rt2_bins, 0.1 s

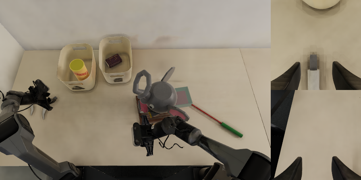R 148 12 139, -8 57 -82, 99 13 0, 37. L 377 475 57, 39 -21 -90, -67 -73 -12, 41. Camera 21 8 915, 42 1 -91, 0 -100 -1

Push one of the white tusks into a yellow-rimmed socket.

0 128 128 128 128 128 128 155 129 128 124 128 128 128 147
